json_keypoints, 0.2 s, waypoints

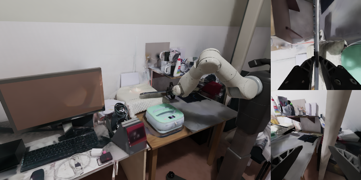R 250 -408 258, 90 35 -26, 36 -93 1, 82. L 487 380 236, 89 -10 -45, -45 6 -89, 14. Camera -473 1065 744, 85 -34 -40, -37 -93 0
{"right": {"points": [142.3, -449.8, 289.7, 231.9, -360.6, 257.6, 268.8, -456.1, 258.5]}, "left": {"points": [381.2, 392.8, 290.6, 479.9, 381.5, 221.1, 495.0, 379.4, 251.2]}}

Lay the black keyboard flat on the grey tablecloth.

{"left": {"points": [355.3, 338.7, 290.8, 458.1, 329.8, 228.7, 466.9, 329.1, 246.6]}}
